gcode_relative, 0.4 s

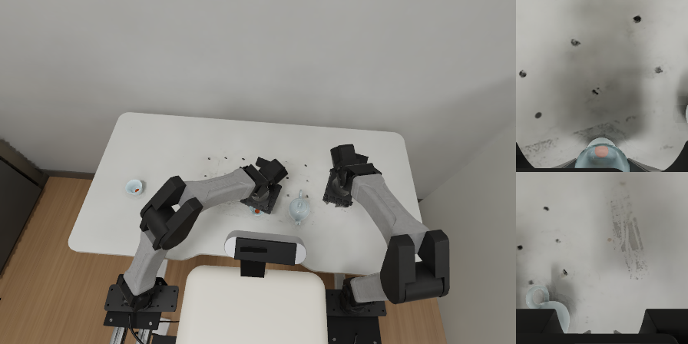R 278 -261 119, 32 -10 -94, -30 -95 0, 25. L 290 -25 41, 30 -11 -95, -39 -92 -1, 53. Camera -95 -11 954, 50 -1 -87, 2 -100 3

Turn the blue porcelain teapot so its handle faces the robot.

T1 G91 G1 X15.3 Y23.1 Z-2.0 A1.1 B5.8 C2.6 S36.9
T2 G91 G1 X3.1 Y35.0 Z36.5 A0.3 B0.3 C-0.1 S43.0
